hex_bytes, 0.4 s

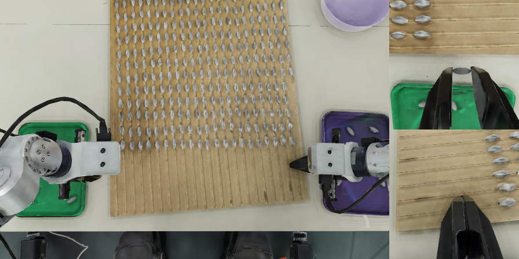R 194 704 93, -72 69 4, 3 -2 100, 0. L -159 676 84, 33 94 0, 4 -1 -100, 17. Camera 721, 1 98 22, 100 -1 0

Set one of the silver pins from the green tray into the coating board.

800800800800800800FFF9727838538045EA80BF54
